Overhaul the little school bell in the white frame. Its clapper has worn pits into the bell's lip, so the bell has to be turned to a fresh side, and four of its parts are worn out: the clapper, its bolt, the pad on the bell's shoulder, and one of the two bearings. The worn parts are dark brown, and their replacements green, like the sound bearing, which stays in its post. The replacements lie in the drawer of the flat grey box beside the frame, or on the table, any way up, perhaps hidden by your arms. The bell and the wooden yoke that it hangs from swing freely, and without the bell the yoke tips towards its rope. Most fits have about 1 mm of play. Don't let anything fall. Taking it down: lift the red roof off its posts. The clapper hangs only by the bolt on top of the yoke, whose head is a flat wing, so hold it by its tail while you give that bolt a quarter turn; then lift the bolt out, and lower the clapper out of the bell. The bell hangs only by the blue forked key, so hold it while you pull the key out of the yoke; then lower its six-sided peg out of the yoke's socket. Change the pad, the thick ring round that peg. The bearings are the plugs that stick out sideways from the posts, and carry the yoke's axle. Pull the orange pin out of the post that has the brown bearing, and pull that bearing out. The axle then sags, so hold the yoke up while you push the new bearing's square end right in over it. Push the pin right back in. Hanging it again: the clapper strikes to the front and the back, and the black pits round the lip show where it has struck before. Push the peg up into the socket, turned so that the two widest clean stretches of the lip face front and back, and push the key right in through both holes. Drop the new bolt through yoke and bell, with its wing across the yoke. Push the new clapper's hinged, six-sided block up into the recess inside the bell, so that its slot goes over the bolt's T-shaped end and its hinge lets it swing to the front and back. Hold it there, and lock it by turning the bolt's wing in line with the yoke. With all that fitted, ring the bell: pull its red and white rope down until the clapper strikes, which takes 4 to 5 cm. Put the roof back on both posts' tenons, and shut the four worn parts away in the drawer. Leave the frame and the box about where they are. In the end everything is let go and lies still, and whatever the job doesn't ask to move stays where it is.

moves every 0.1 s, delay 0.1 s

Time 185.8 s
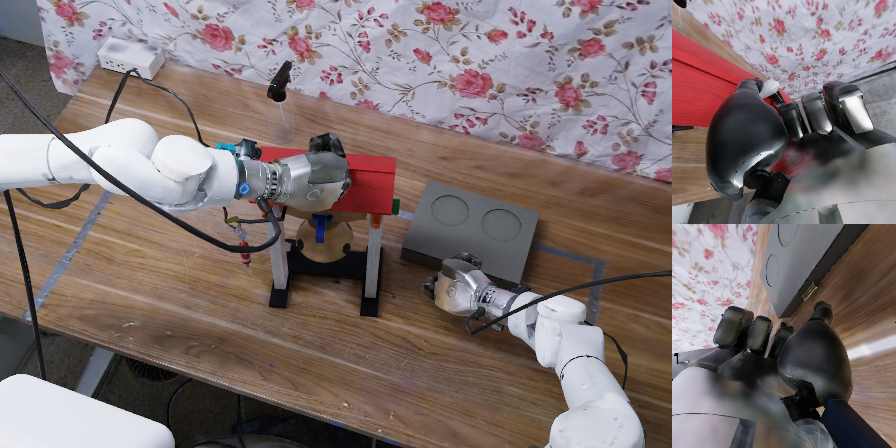C556 R554806423517580557590511457058e568708310 L493728434513544589599498487018e366699396

L500504500
L500503500
L500503500
L499503500
L499503500
L499503500
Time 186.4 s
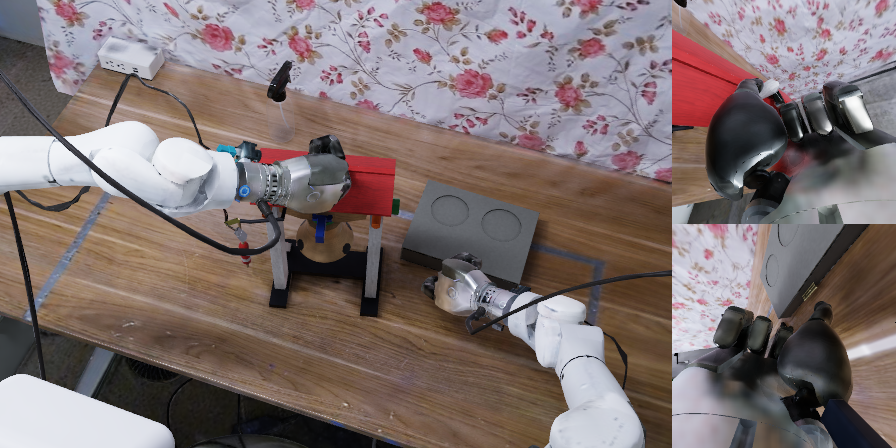C556 R554806423517580557590511457058e568708310 L493729434513544589599497487018e366699396

L500503500
L500503500
L499503500
L499503500
L499502500
L499502500
L500503500
L500502500
L499502500
L499502500499500500530
L500502500499500500530
L499493495500500500517
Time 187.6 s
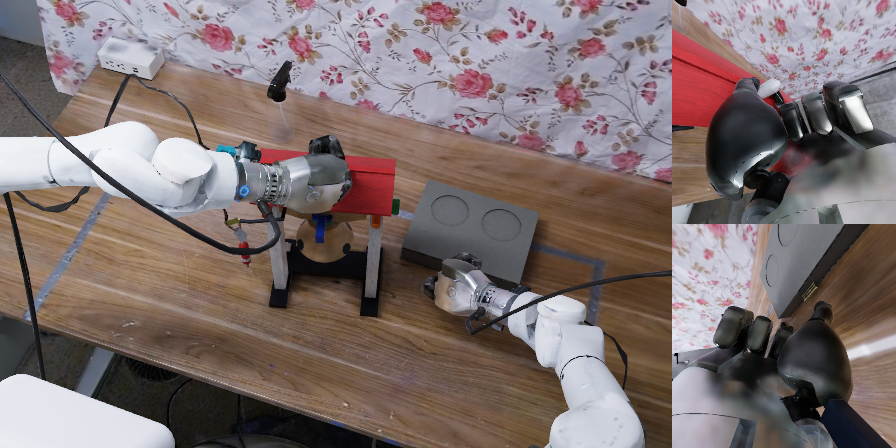C556 R554806423517580557590511457058e568708310 L493729434513544589599497487034e365699396

L497486490
L495475483
L493464482
L477468484
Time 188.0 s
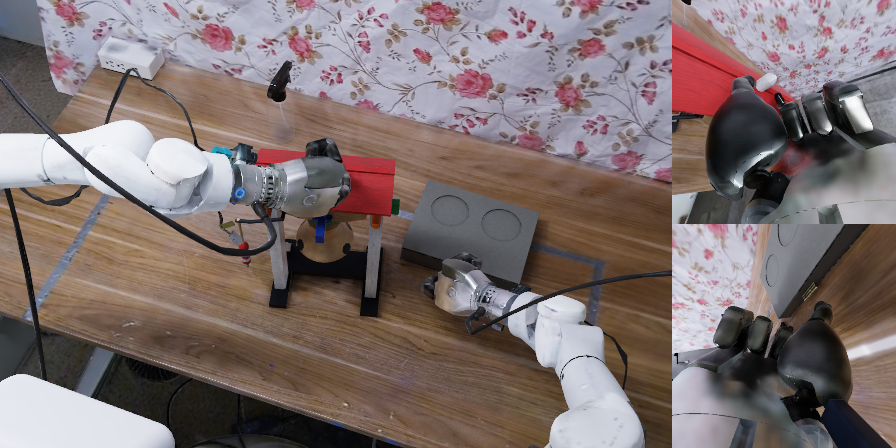C556 R554806423517580557590511457058e568708310 L491726429512546588599498487042e364697395

L462478486
L450486488
L447488488
L451489491
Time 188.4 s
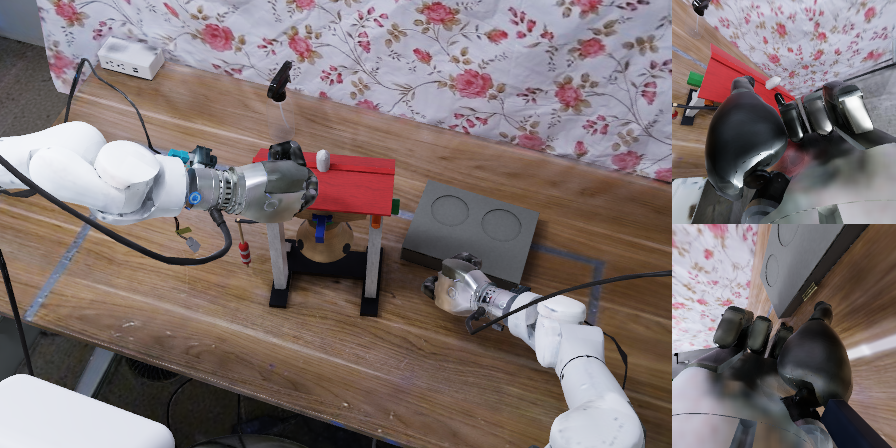C556 R554806423517580557590511457058e568708310 L478720422514546588599497486042e351694389

L455490493
L466492495
L474492497e479501478
L486494498e490502489
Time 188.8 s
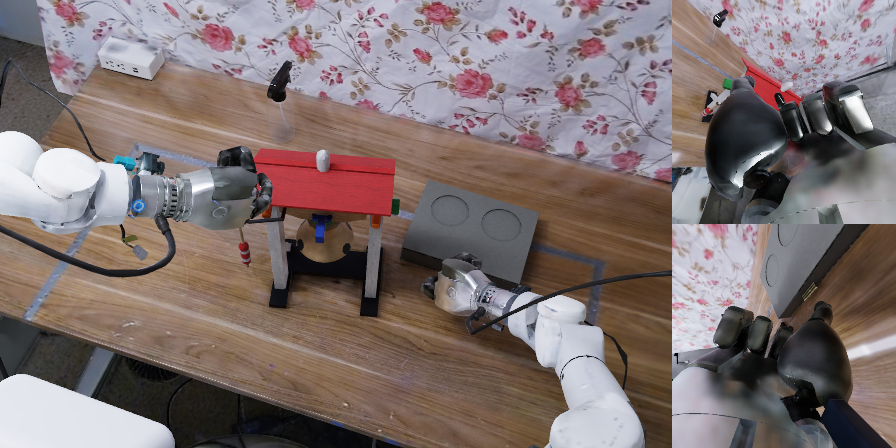C556 R554806423517580557590511457058e568708310 L463717418513545588599497486042e337692377

L495498499
hold
L500497499
L500497499
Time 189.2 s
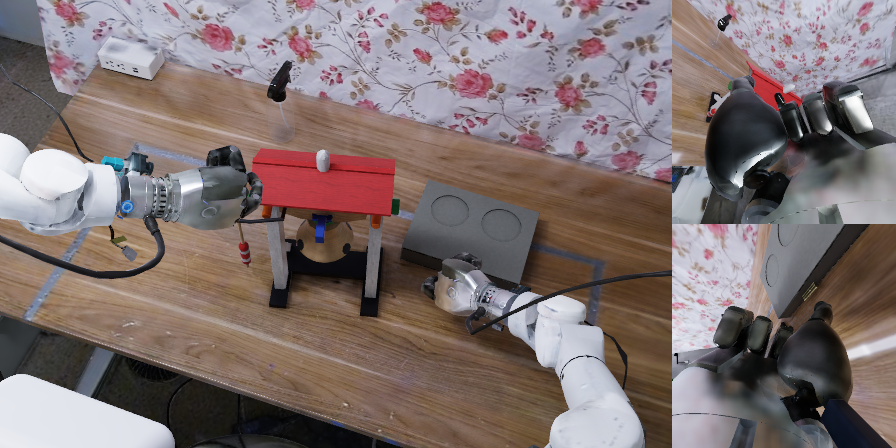C556 R554806423517580557590511457058e568708310 L460717418513545588599497487042e335693374

L501497499
L501497499
L501498500
L500498500
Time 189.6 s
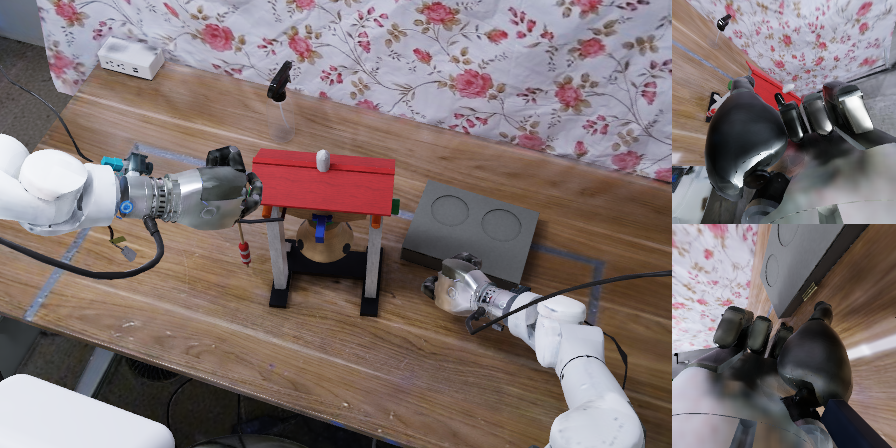C556 R554806423517580557590511457058e568708310 L460717418513545589599497487042e335693374

hold
hold
hold
hold
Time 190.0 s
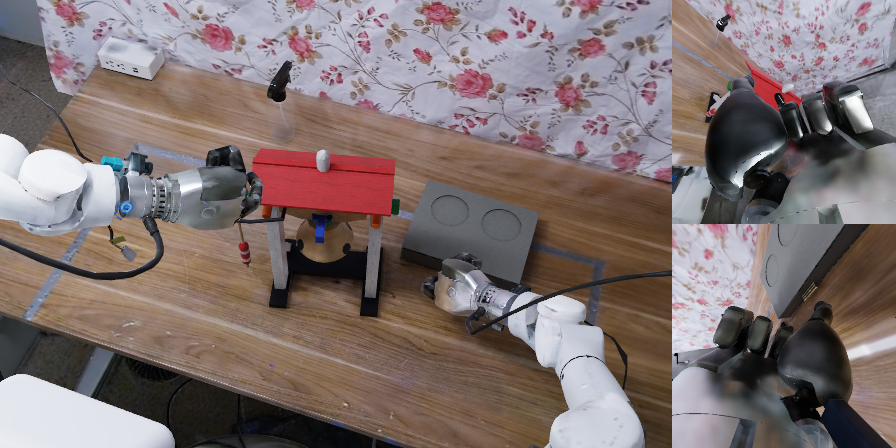C556 R554806423517580557590511457058e568708310 L460717418513544589599497487042e335693374

hold
hold
hold
hold
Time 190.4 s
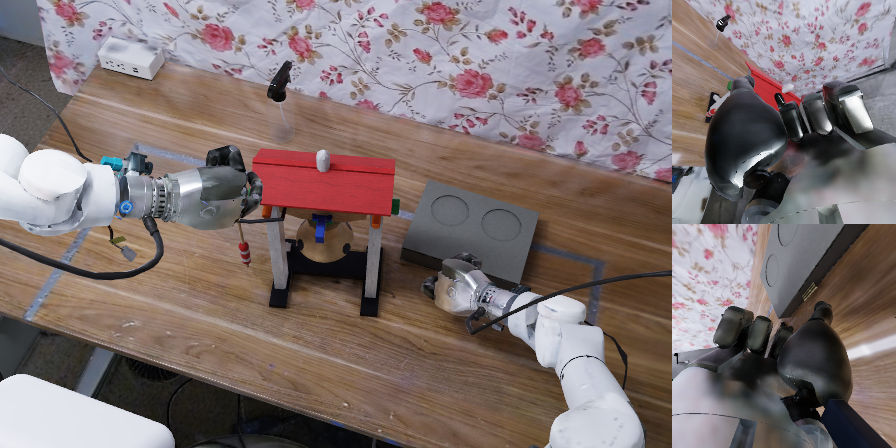C556 R554806423517580557590511457058e568708310 L460716418513544589599497487042e335693374

hold
hold
hold
hold
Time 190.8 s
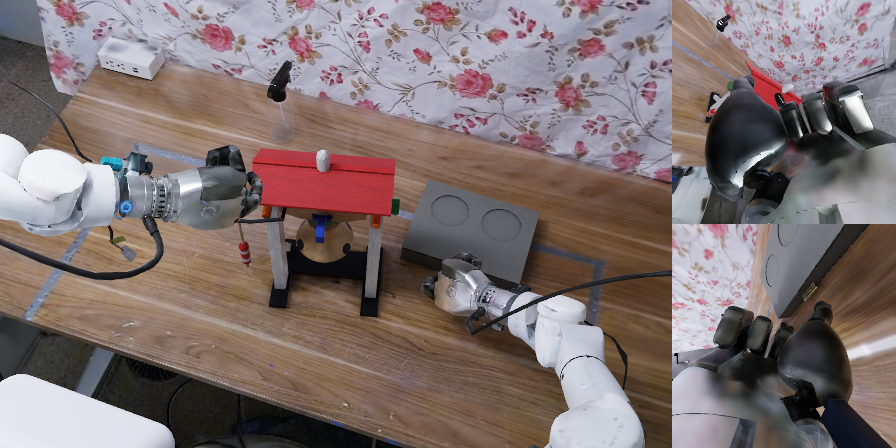C556 R554806423517580557590511457058e568708310 L460716418513544589599497487042e335693374

done
